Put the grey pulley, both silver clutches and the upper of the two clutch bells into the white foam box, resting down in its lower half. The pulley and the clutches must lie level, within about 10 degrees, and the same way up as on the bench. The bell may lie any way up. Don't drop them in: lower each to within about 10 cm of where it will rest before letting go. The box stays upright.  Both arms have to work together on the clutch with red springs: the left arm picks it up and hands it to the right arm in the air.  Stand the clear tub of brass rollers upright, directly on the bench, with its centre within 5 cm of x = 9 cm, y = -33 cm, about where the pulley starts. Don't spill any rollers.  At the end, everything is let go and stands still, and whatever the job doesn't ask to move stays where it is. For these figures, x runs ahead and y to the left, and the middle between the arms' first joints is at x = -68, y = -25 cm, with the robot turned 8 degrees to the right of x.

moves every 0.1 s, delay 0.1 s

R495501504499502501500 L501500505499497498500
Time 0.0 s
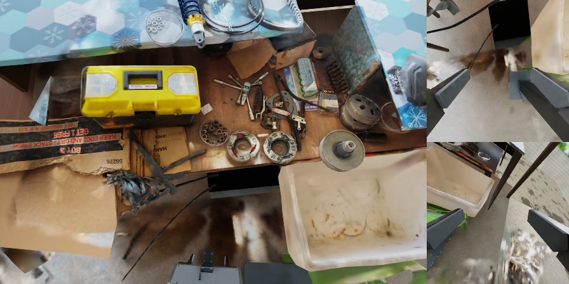C572 R720652178503558581588459526080e774654090 L494681229503595531600499494080e425648189

R490503508498503503500 L503500510499494497500
R480506516494508505500 L506501520497487494500
R471509523491512508500 L508501529495480490500
R464514531488516509494 L509501536494474487493
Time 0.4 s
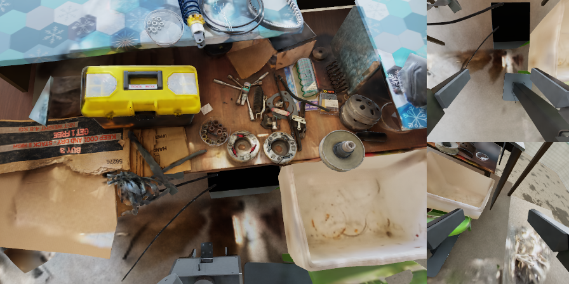C572 R713653184506561579592467519080e767641088 L495681235505596528599492509080e426648191

R456515536486519511494 L510502540493471485493
R455516537484521512495 L511502539492470485494
R454517538484522512500 L510502538492469485500
R453517539483523513495 L510502538493468484495
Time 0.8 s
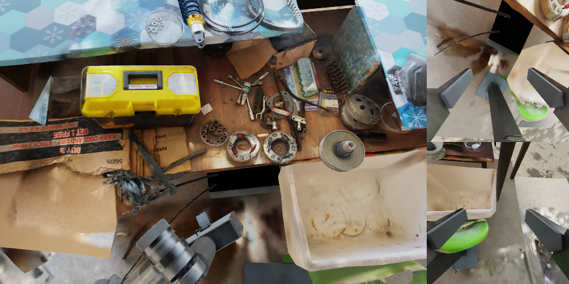C572 R692659201513579561599491491073e739603100 L500682253516596522577473558071e431648196

R453517539483524513495 L509502537493468484500
R453517539483524514495 L509502535492469485496
R453516539483524515500 L509502536492469485500
R451516540483524515495e470495590 L509502537493469484495
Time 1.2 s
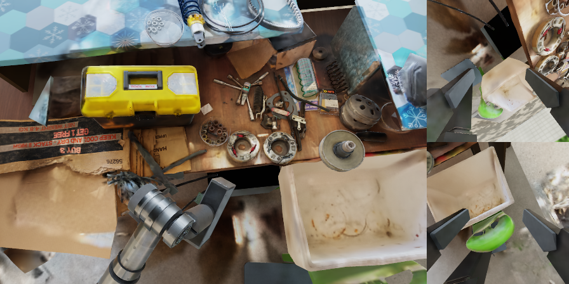C572 R674664216511591539592506460067e717586125 L504683266527594522538469587067e434649200

R452517540483523515500e479506592 L509502536493469484495
R449518539483522516495 L509502537492469485495
R451517539484524516500 L509503538492469485500
R451516540485523515495e484529575 L510503540493469485494
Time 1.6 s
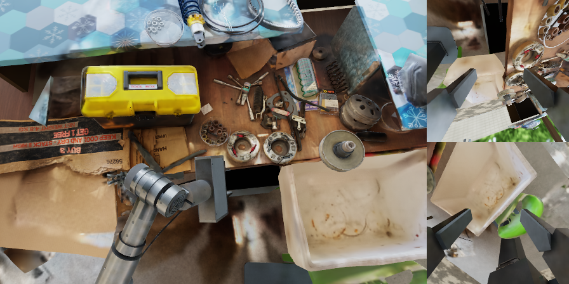C572 R654669232497599515569513428061e706588160 L508683282538589527486477596061e437650204

R452516540485522514500e488536574 L510503541493470485495
R449516539485521515495 L509502537494475487495
R451517540486520514500 L508502533495479490500
R458515534488516511500e486543551 L507501523497485493500
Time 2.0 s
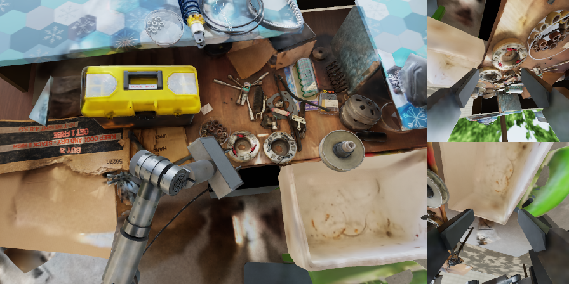C572 R634674250478597500538508408054e699600187 L512684298543583535444494582054e442651208

R465513529490513510500 L505501514498492496500
R475509520494509507500 L502500507499496498500
R486507513496506503500 L501500503
R494503506498503502500e501513511
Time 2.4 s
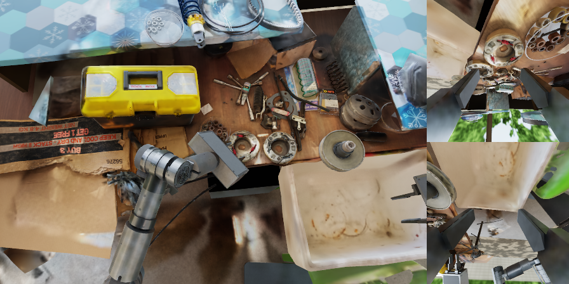C572 R621678260466594493521501402054e694613202 L514684303543582538434499576054e444651210

R499502502e506507506
hold
R501500502
R501500502
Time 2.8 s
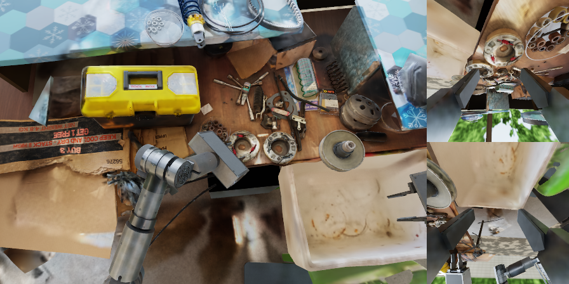C572 R619679261464593493520500402054e694616204 L514684303543582538434499575053e444652211

R501500502
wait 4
L504504501
L508508502
L518519503
L526528504
L529536505
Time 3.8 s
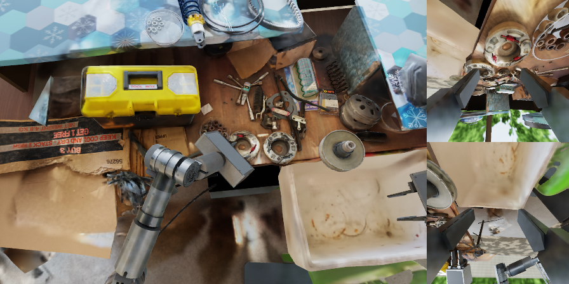C572 R619679261464593493520500402054e694616204 L521691305543582538434500575053e446654213

L530541506
L519537504
L508530502
L502522501
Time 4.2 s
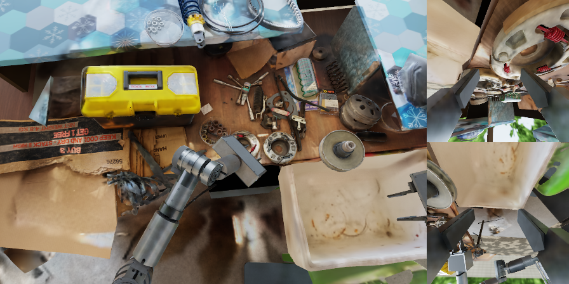C572 R619679261464593493520500402054e694616204 L530704307543582538434500575053e449659216

L500517499
L500508499500500500460
L500502500500500500460
L500501500500500500466
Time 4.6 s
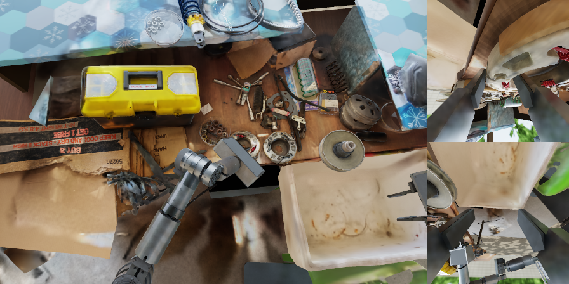C572 R619679261464593493520500402054e694616204 L530709307543582538434499575028e449662216

L500501500500500500472
L499500500500500500472
L499500500500500500472
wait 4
L503495498
L507489496
